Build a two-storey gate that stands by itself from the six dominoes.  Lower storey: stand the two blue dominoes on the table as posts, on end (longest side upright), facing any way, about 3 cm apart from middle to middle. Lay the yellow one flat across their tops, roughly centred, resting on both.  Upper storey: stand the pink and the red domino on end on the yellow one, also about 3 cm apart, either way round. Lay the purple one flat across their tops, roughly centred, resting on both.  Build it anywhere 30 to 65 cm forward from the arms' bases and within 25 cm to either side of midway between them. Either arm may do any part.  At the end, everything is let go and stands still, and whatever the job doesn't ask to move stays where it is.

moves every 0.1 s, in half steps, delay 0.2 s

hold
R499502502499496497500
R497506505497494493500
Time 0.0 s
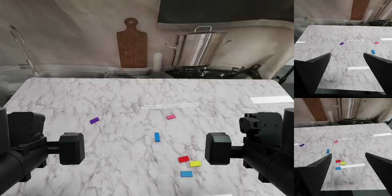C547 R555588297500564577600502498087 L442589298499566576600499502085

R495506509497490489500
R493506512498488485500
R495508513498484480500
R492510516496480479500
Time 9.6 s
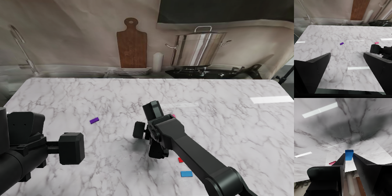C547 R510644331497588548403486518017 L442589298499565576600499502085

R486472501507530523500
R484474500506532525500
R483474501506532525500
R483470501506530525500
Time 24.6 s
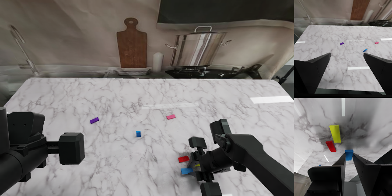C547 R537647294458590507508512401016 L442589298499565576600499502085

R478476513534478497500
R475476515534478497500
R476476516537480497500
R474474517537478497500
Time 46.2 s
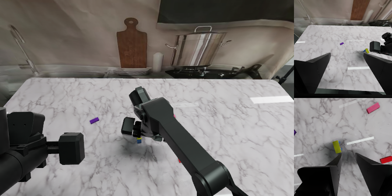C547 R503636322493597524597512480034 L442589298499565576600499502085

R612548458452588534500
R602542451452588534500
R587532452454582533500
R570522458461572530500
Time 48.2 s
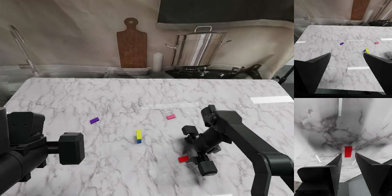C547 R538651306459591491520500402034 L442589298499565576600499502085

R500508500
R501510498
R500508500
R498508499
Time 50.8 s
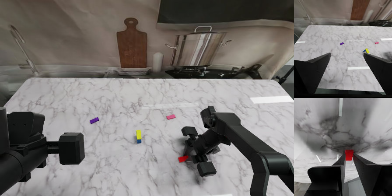C547 R538652307459591492520500402016 L442589298499565576600499502085

R485466510535484500500
R485466510536484498500
R483466509536484498500
R483466509536482498500
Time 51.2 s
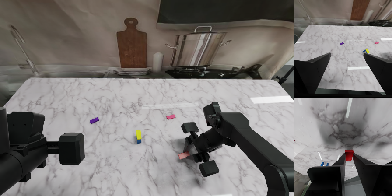C547 R537644308460591505528517406017 L442589298499565576600499502085

R485466510536482498500
R482466510536484498500
R479464511536484498500
R479466511537484497500
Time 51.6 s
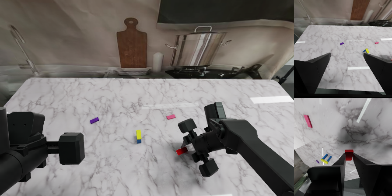C547 R534638309459588523539539417017 L442589298499565576600499502085

R479464511537482497500
R478464510535482496500
R479466508535484496500
R478466510535484496500
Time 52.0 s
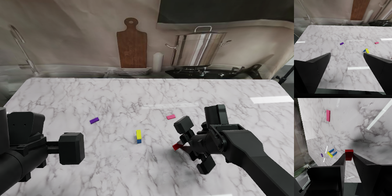C547 R529632312457581539549557434017 L442589298499565576600499502085

R477466512535486496500
R477464512537484497500
R487478506523490497500
R496492502507498500500
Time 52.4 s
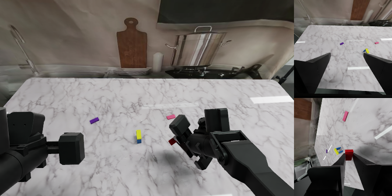C547 R525625314454571553557569456017 L442589298499565576600499502085

hold
hold
hold
hold
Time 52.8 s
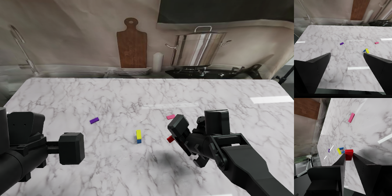C547 R524624315453568557558572462017 L442589298499565576600499502085

R496500502503498495500
R488508516511494486500
R474516536522488471500
R458522550532486459500
R445524556540484449500
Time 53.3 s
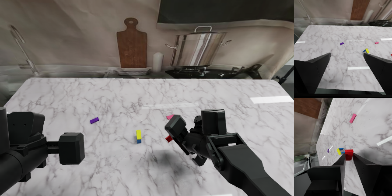C547 R522625317456568559564569468017 L442589298499565576600499502085

R434524556545482445500
R425522551546484443500
R420516540546486443500
R421512527544490447500
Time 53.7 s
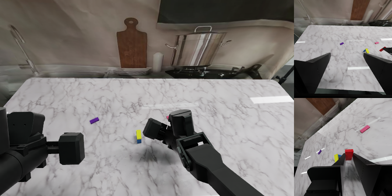C547 R511631328471563572588547494017 L442589298499565576600499502085

R426508514538494453500
R437504504530498462500
R450502498522498471500
R472500497515500483500
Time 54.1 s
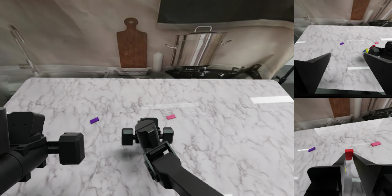C547 R496634333485549586599512511017 L442589298499565576600499502085

R489502498506500494500
hold
hold
hold
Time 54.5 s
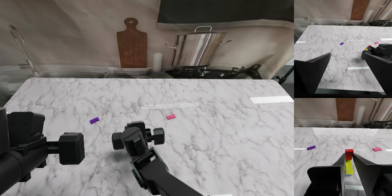C547 R491634332489542590599500513017 L442589298499565576600499502085

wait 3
R500504500
R500506500
R500508500
R499504502
R500504500
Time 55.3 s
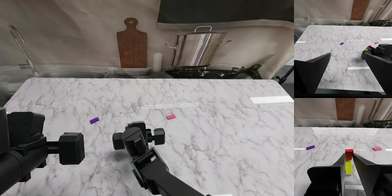C547 R491635332489543590599500512017 L442589298499565576600499502085

R500504500
R500504500
R502506501
hold
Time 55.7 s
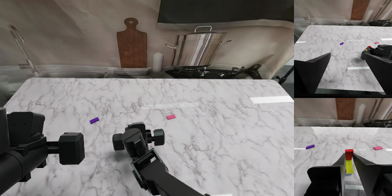C547 R491636332489543590599500513017 L442589298499565576600499502085

R502504501
hold
R502502501
R502504501
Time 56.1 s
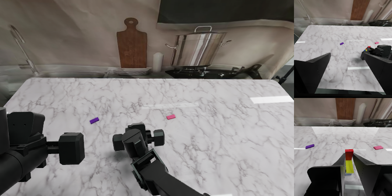C547 R491637332489543590599500513017 L442589298499565576600499502085

R500506500
R500506500
R500506500
R500500500
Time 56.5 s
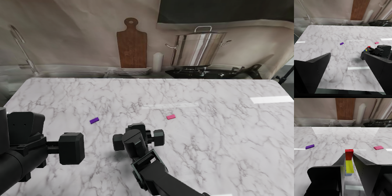C547 R491637333488542590599500512017 L442589298499565576600499502085

hold
hold
hold
hold
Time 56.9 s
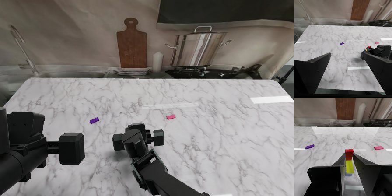C547 R491637333489542590599500512017 L442589298499565576600499502085

R500502500500500500518
R500498500502500501518
R500500500500500500508
hold
hold
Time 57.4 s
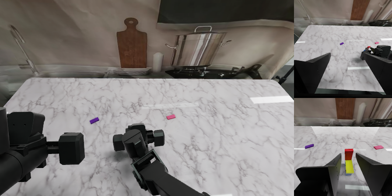C547 R491637332489542590599500512035 L442589298499565576600499502085

hold
hold
R500458500
R500414500
R518412513488498500500
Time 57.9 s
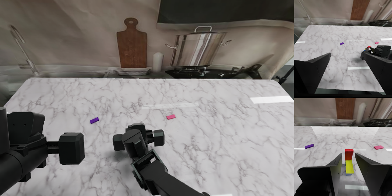C547 R491636333489543590599500512033 L442589298499565576600499502085

R538434525476494497500
R562446537468496499527
R567444540467500501527
R541464525481502500513
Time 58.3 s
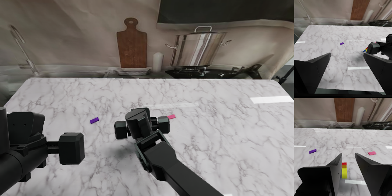C547 R495621336487552584599502514040 L442589298499565576600499502085

R514488508
R497506501
R500504500
hold
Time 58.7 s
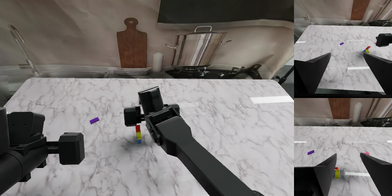C547 R502615340487561578599504513060 L442589298499565576600499502085

hold
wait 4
R509514512497498498500
R537552543487492490500
R577602577474486482500
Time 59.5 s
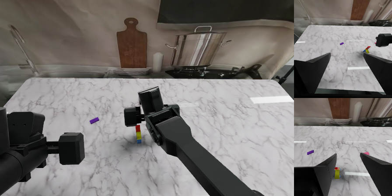C547 R502616340488562578599504513060 L442589298499565576600499502085

R614640590465480481500
R629650577463480487500
R619630555471482494500
R579586529480488498500
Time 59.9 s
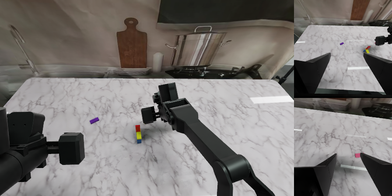C547 R519637354487576563597498523060 L442589298499565576600499502085

R530536509493494500500
R503504502
R496500500
hold
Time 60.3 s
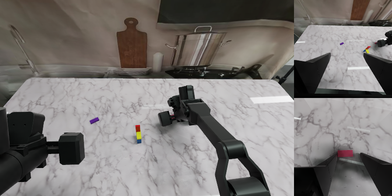C547 R533652359484583553595500530060 L442589298499565576600499502085

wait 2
R496500502
R493502503
R492500502
R492500502
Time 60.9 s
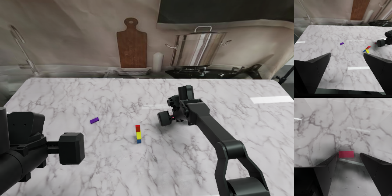C547 R532652359483583554595500530060 L442589298499565576600499502085

R496502500
R502508501
R501512498
R502508501
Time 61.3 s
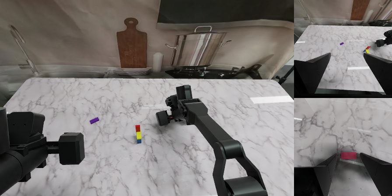C547 R531652359483583553595500530060 L442589298499565576600499502085

R501510498
R502508501
R502508501
R500508500
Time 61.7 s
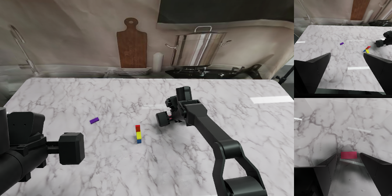C547 R531653359483583553595500530060 L442589298499565576600499502085

R502508501
R502508501
R500500500
hold
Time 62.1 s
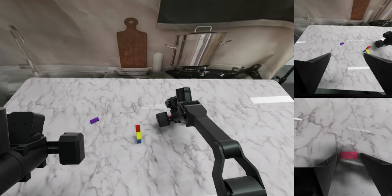C547 R531654359483583554595500530060 L442589298499565576600499502085

hold
hold
R499502502500500500495
R500502500500500500495
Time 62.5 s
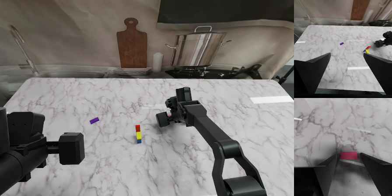C547 R531654359483583554595500530060 L442589298499565576600499502085

R502500501500500500495
R503502499500500500495
R500502500500500500495
R498502499500500500495
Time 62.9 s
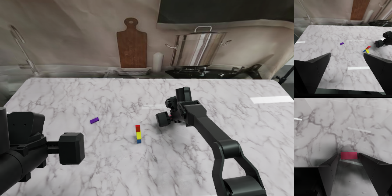C547 R531654359483583554595500530050 L442589298499565576600499502085

R500502500500500500495
R501504498500500500495
R503502499500500500495
R501502498498500499495
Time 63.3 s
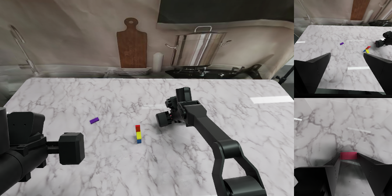C547 R531654360483582554595500530042 L442589298499565576600499502085

R500502500500500500495
R500502500500502500495
R503502499500500500495
R503480499500500500508
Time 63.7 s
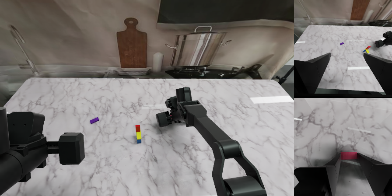C547 R531654360483582554595500530040 L442589298499565576600499502085

R501462498
R509444470496516507500
R515434444496530514500
R509460459496522511500
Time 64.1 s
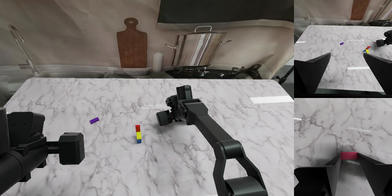C547 R531650358483583553596501529040 L442589298499565576600499502085

R505488487498508503500
hold
hold
hold
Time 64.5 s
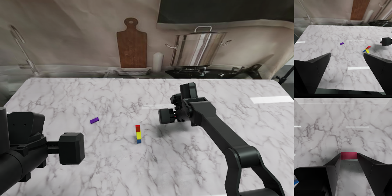C547 R533643352486583554598506517040 L442589298499565576600499502085

hold
R502502497500504500500
R504510489498516499500
R508522479494532499500
R513528471495546497500
R517530464498552496500
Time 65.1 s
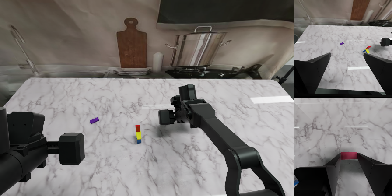C547 R534645351490584553599506510040 L442589298499565576600499502085

R519526460500552496500
R521520461503548495500
R517514468508540495500
R510508480507524497500
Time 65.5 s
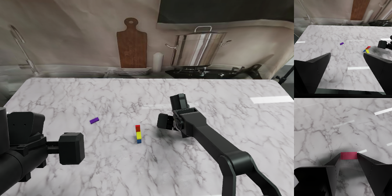C547 R537650343512585552597501475040 L442589298499565576600499502085

R502502492503510499500
hold
hold
hold
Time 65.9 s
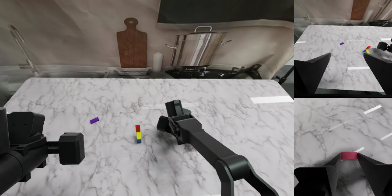C547 R539652340522583552592500461040 L442589298499565576600499502085

hold
R500504500
R502506501
R500508500
R500510500
R500510500
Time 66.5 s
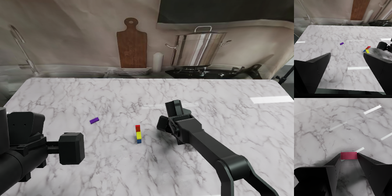C547 R539652340522582552592500461040 L442589298499565576600499502085

R500508500
R501508498
R501510498
R500510500
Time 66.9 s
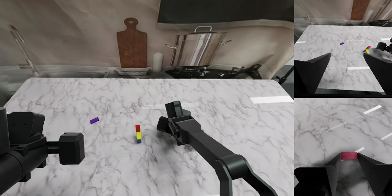C547 R539653340522582552592500461040 L442589298499565576600499502085

R500510500
R501510498
R501510498
R500500500
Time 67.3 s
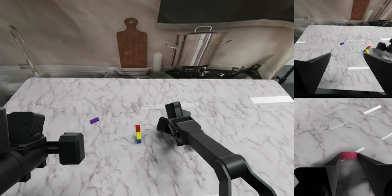C547 R539654340522582553592500461040 L442589298499565576600499502085

R500500500
R499506497
hold
R498504499
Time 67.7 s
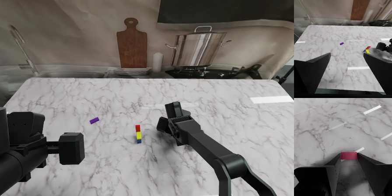C547 R539654340522582552592500461040 L442589298499565576600499502085

R501506498500500500520
R498504499500500500520
R499504497500500500511
R502504497
